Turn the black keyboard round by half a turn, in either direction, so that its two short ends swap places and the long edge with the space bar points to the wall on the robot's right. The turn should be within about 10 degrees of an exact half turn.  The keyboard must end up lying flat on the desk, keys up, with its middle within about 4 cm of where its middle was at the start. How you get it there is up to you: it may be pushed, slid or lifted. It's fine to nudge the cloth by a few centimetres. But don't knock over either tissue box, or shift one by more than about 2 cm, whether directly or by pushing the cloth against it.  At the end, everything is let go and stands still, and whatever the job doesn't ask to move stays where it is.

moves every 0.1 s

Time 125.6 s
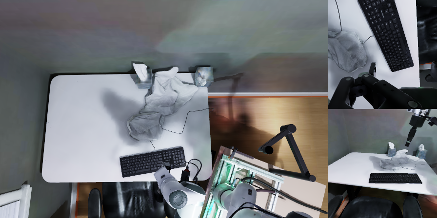C578 R491794220479596516477511403085e614701169

R497509506499506500500
R494518512497512499500
R488533522495521498500
R483544529494527498500
R476556537493534497500
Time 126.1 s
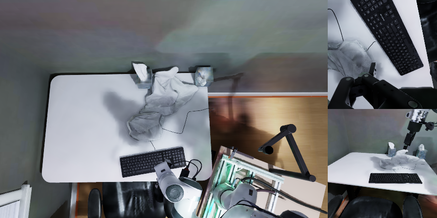C578 R491803225483597516458507409085e605700172

R469564543492538496500
R464572549490542496500
R461578553490544496500
R460583554490544496500
R460586554490543495500
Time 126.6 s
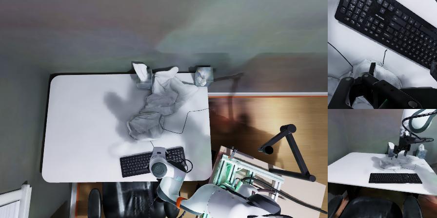C578 R483828242493599510419500442085e576701187

R462585550491540496500
R464583547492537496500
R469575537493530498500
R474568529495524498500
R480558520496517499500
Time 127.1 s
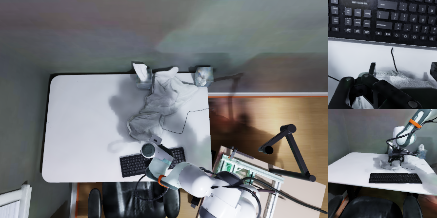C578 R476857255500600502403500477085e552714206

R485551513498512500500
R488542508499508500500
R491537506499505500500
R492528505499504500500
R493523504500503501500
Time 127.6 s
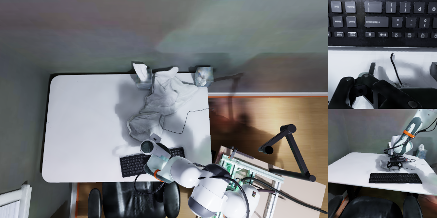C578 R474872257501600500401501483085e543723212

R494514504
R495507504
R495502503
R495500503
R496500503
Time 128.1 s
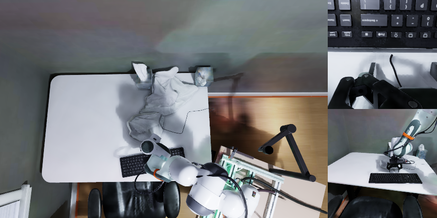C578 R474874258500600500401500483085e542726213

R496500502
R497501502
R498501501
hold
hold
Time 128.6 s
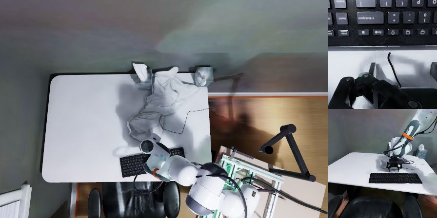C578 R473874258500600500401500485085e541726213

hold
hold
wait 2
R501499494
R502499487
R504500478
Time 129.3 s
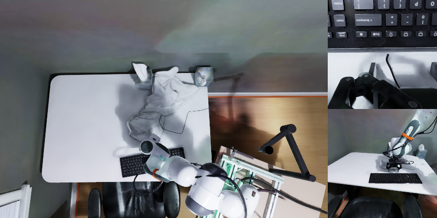C578 R472875257500600500401500485085e541726212

R506500471
R510500466
R512498465
R514495465
R516496460
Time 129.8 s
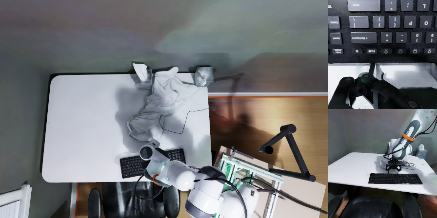C578 R472876249500600501401500485085e540725209

R517497455
R517498455
R518498456
R518498457
R518498457
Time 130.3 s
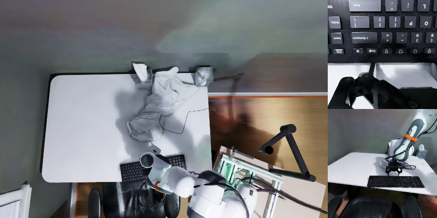C578 R473875240499600501401499486085e540722205

R519499456
R518499457
R519499456
R519499457
R518499460
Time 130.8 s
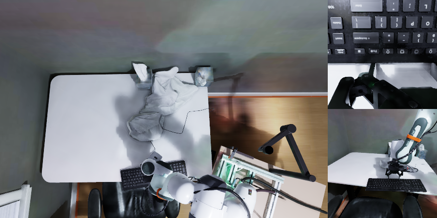C578 R474875230499600501401499486085e541720200

R518498464
R517499467
R514497484
R511495500
R510496503
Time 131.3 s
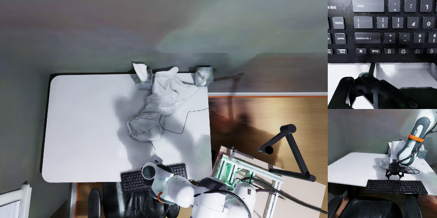C578 R475875225499600501401499487085e541719198

R510479505
R509463505
R508463503
R508469499499497499500
R510480496499497499500
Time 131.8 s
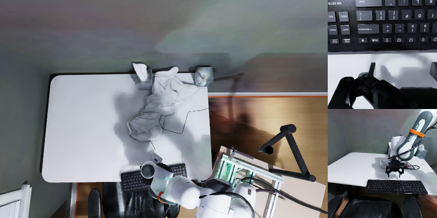C578 R474868227499600501401499488085e545716197

R513490494499497499500
R500500500500500500500
R500500500
hold
hold
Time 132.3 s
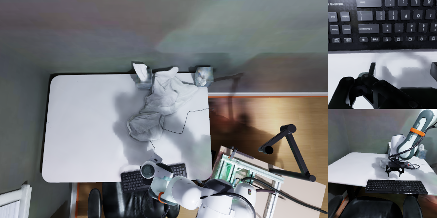C578 R474867227499600501401499488085e546715196

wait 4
R501488495504495497500
R502475490508491494500
R505468480515483488500
R508463472521478485500
R512463461527472481492
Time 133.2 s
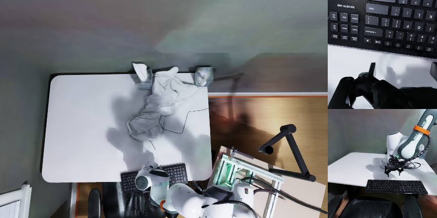C578 R474862223507599512404510475085e547713191

R514465455531468478492
R515469451535464476487
R513472451537462475494
R510478454537461475490
R507484457537462476495
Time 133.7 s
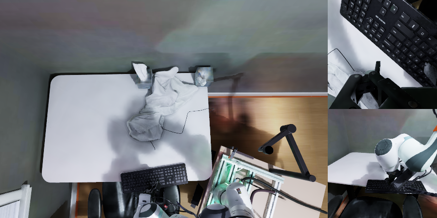C578 R480851200521577560436557449068e547712171

R503495462536463476493
R500504465535464477500
R498515468533465477495
R496523468532465476500
R494528473529469478500
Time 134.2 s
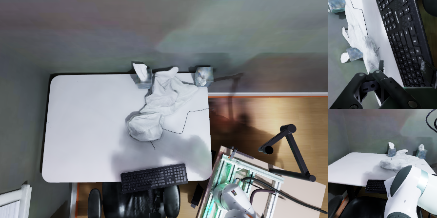C578 R483854184504541591478589460061e539724153

R493531478525474480500
R491534486519481485500
R490536492514486488500
R489533496510490491500
R490530498507492492500
